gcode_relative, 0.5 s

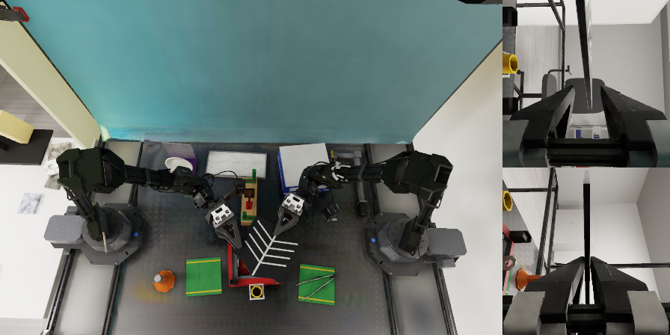R -22 -64 206, -87 49 1, 1 0 100, 4. L -56 43 206, -78 -62 0, 0 0 100, 26. Camera -232 8 1034, 44 1 -90, 4 -100 1

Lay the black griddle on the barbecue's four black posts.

T1 G91 G1 X0.0 Y0.0 Z0.0 A0.0 B0.0 C0.0 S0.0
T2 G91 G1 X-1.8 Y-2.2 Z-0.4 A0.0 B0.0 C0.0 S22.8
